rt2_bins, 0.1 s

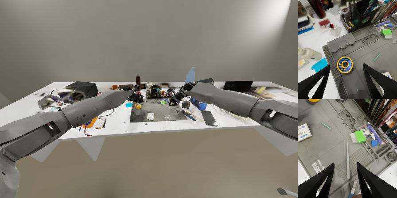R 767 -138 76, 28 43 -86, 84 -54 0, 52. L 786 155 95, 62 -25 -74, -38 -93 -1, 80. Base. Camera 152 61 557, 81 0 -58, 0 -100 1

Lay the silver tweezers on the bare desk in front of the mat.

0 127 129 127 129 130 130 130 128 128 128 128 128 128 28 128 128 128
